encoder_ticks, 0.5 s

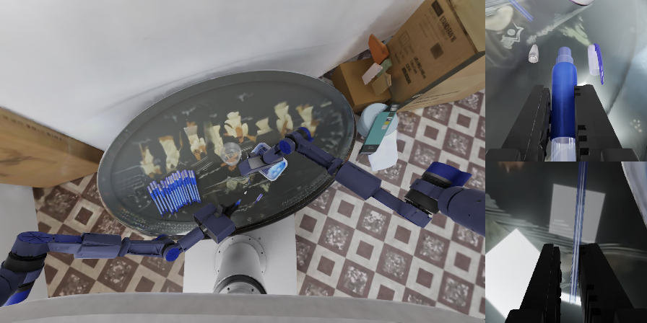R joints -44 86 31 -57 46 57 15, 383 -29 51, -10 37 -92, 36 -85 -38, 7. L joints 54 74 20 -61 90 45 -166, 227 31 57, 56 -70 -44, -50 -71 49, 9. Base. Head 0 76. Camera 216 0 932, 22 0 -97, 2 -100 0
1542,3023,2396,1395,2569,2697,2218,7,2661,2891,2281,1352,3071,2556,163,9,0,0,2048,2048,2911

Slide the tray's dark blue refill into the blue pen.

1586,3039,2350,1394,2510,2756,2212,6,2661,2891,2281,1352,3071,2556,163,0,0,0,2048,2048,2911
